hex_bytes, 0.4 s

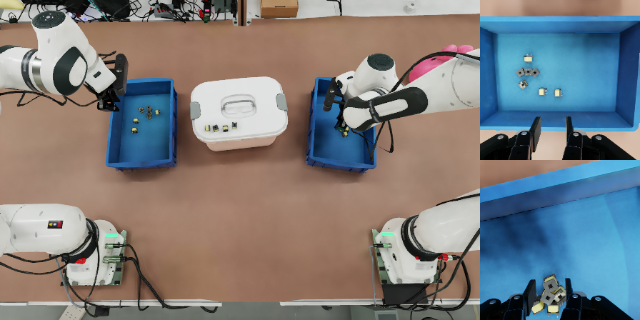R 376 989 519, 0 100 0, 34 0 94, 39. L -419 828 503, 0 100 -1, 6 -1 -100, 34. Camera 1040, -1 94 35, 100 1 0

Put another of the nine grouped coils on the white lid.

7FB80380180080080092B800800800800800800A05
